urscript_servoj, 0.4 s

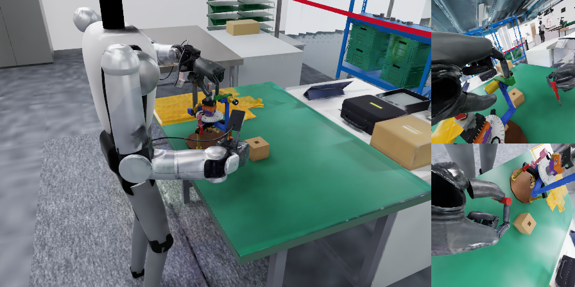R joints -1 -3 -22 -91 -1 55 16, 350 -239 150, 2 96 -26, 95 -11 -31, 11, tips 61 135 56, 40 126 139, 26 100 68, 2 107 72, -20 113 68. L joints -57 8 -68 -92 -35 -27 4, 361 -71 269, 17 -38 -91, -20 89 -41, 41, tips 54 -121 96, 5 -137 150, -8 -97 68, -29 -99 69, -49 -97 67. Camera -161 -1176 768, 38 77 -51, 90 -44 0
servoj([-0.0224, -0.0470, -0.3801, -1.5858, -0.0126, 0.9633, 0.2763]) # right
rq_move(229) # right
set_thumb([0.061, 0.135, 0.056]) # right
set_index([0.040, 0.126, 0.139]) # right
set_middle([0.026, 0.100, 0.068]) # right
set_ring([0.002, 0.107, 0.072]) # right
set_little([-0.020, 0.113, 0.068]) # right
servoj([-0.9913, 0.1393, -1.1851, -1.6108, -0.6144, -0.4781, 0.0781]) # left
rq_move(145) # left
set_thumb([0.054, -0.121, 0.096]) # left
set_index([0.005, -0.137, 0.150]) # left
set_middle([-0.008, -0.097, 0.068]) # left
set_ring([-0.029, -0.099, 0.069]) # left
set_little([-0.049, -0.097, 0.067]) # left

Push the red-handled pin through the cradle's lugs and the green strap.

servoj([-0.0321, -0.0212, -0.3752, -1.5427, -0.1866, 0.9149, 0.3560]) # right
rq_move(255) # right
set_thumb([0.061, 0.135, 0.057]) # right
set_middle([0.026, 0.099, 0.068]) # right
set_ring([0.002, 0.107, 0.071]) # right
rq_move(135) # left
